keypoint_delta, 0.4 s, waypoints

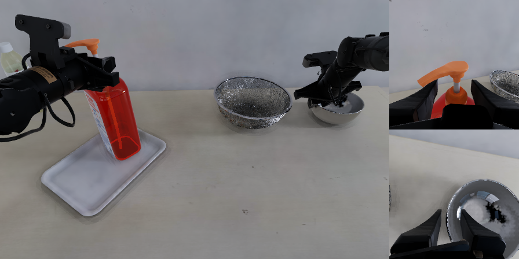R 344 405 572, 7 88 48, 99 -10 4, 32. L -197 208 448, 27 15 95, 96 0 -27, 56. Camera 457, -1 66 75, 100 2 0

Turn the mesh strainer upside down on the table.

R497508500495501499504500500 L499512500505513495493513498
